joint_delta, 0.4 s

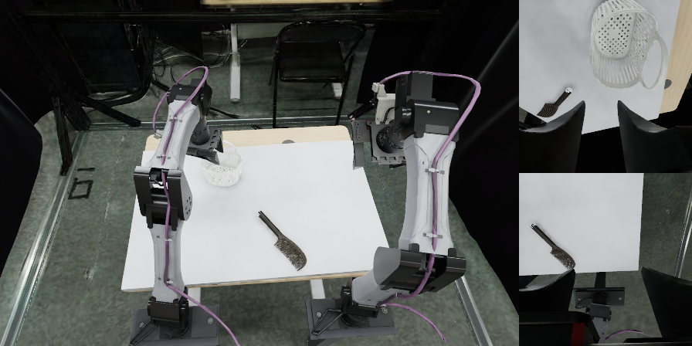R joints -11 86 110 -87 -6 -9, 277 -271 317, 46 2 -89, 0 -100 -2, 87. L joints -10 127 130 -87 1 -85, 432 120 169, 10 -3 -100, 96 -24 10, 41. Camera -151 28 923, 56 -4 -83, -6 -100 1

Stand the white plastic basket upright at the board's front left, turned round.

L503494402574497513499
